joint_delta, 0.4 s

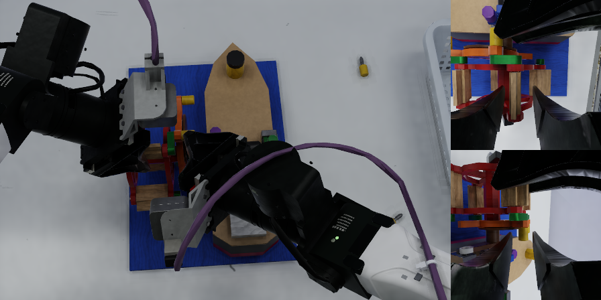R joints 54 84 47 15 -6 -67, 278 47 175, 46 81 -37, 54 7 84, 25. L joints -20 87 73 -53 42 54, 274 107 166, 4 -73 -69, -99 -10 5, 32. Camera 4 4 860, 37 0 -93, 2 -100 1

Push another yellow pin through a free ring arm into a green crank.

R456410469439491506499 L508500508527521508501
